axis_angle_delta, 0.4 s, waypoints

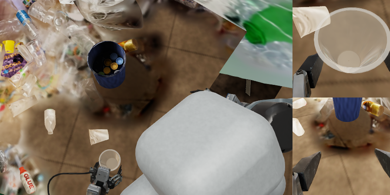R 239 -261 230, 73 29 -61, 37 -93 0, 80. L 267 85 60, 44 -63 -64, -82 -57 0, 80. Camera 23 107 1484, 24 -20 -95, -64 -77 0

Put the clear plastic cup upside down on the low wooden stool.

right rotation: -0.06 -0.56 0.83 0.1; gripper: 8.0
left position: 0.6 -0.4 -0.6; rotation: 1.00 0.02 -0.02 0.2; gripper: 7.1
